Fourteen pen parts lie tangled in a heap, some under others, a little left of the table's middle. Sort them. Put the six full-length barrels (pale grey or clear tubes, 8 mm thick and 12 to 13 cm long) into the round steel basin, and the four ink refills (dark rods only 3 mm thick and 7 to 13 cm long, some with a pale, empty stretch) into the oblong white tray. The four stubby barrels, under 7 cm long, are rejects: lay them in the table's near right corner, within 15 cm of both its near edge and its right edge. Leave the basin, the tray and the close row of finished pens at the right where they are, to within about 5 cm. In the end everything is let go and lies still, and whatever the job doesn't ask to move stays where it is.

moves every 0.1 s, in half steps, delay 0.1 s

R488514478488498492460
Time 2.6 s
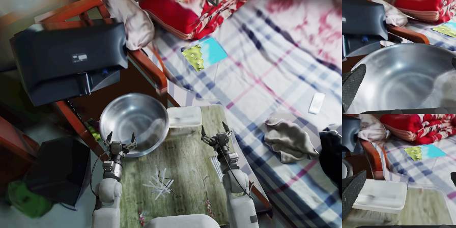C563 R545768377481524595598503519101e574766214 L440773369506527596600498495100e434766206

R474530456479496484460
R464528446476494482460e549484489
R463528444476494482460e557484498
R461526444476492482460
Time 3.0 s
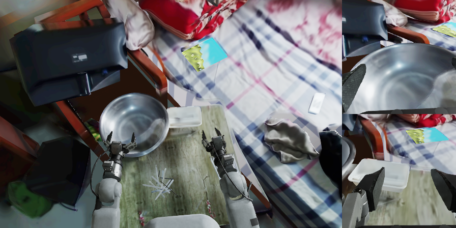C563 R539776366484545588597493522040e587761216 L440773369506527596600498495100e434766206

R459528444477490484471
R464528446477490484486
R463532444476488478500e699390654
R457530443476486478500e630402655
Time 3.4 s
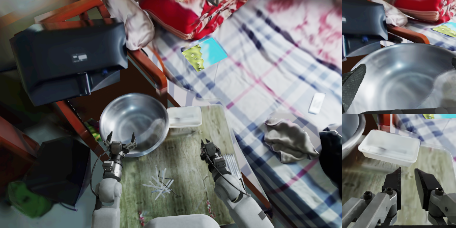C563 R533784355486562577595487528019e609750233 L440773369506527596600498495100e434766206

R459528444476484480500
R460526448476486482500
R464526450477486484500e523442622
R464526450477486484500e509446616
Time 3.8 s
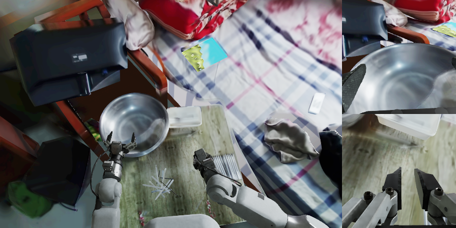C563 R526791344487576564591483538019e621738255 L440773369506527596600498495100e434766206

R469526451477486484500
R465526452477486486500
R467530453477486486500
R469532453475486486500e470462593
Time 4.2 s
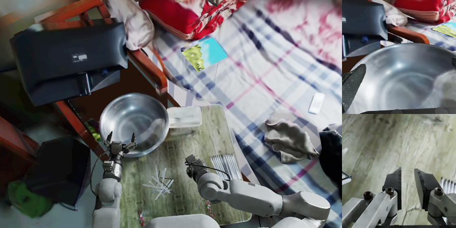C563 R519798333491588547585483549019e619730275 L440773369506527596600498495100e434766206

R471530454475486486500e465462588
R472530458477486488500
R471532454475486488500
R473534452473486489500e455460575
